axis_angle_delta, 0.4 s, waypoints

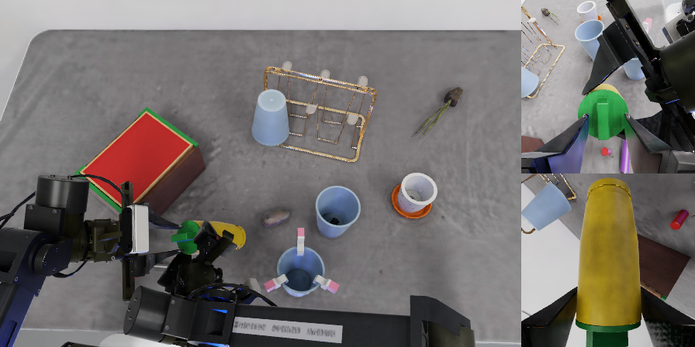R 217 125 183, 85 15 -51, -48 63 -61, 55. L 202 150 218, 23 -73 -64, -97 -10 -24, 34. Camera 1 -6 864, 44 3 -90, 2 -100 -3

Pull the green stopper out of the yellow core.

right position: 0.0 0.0 0.0; rotation: -0.54 -0.13 0.83 0.1; gripper: 1.4
left position: 0.5 -0.5 -0.7; rotation: 0.62 -0.58 0.53 1.0; gripper: 3.4
